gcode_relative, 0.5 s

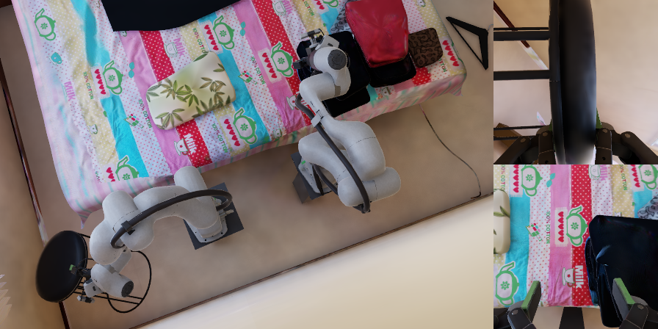R 348 -345 380, 47 -1 -88, -1 -100 0, 91. L -32 898 25, 54 64 -55, 33 44 83, 43. Camera -356 254 2200, 21 -10 -97, -39 -92 1

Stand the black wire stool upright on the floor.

T2 G91 G1 X7.7 Y-5.2 Z-26.0 A5.8 B-4.0 C-1.4 S3.7
